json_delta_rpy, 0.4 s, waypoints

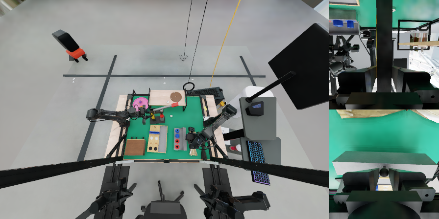R -170 -191 105, 4 51 -86, -100 5 -2, 18. L 39 144 190, 9 -98 -19, 100 9 0, 25. Camera -281 18 1024, 41 0 -91, 1 -100 0

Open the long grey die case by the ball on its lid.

{"right": {"position": {"x": -2.2, "y": -27.1, "z": -47.6}, "rotation": {"roll": 7.2, "pitch": -0.2, "yaw": 0.2}, "grip": 0.06}, "left": {"position": {"x": -0.1, "y": 0.1, "z": 0.0}, "grip": 0.15}}
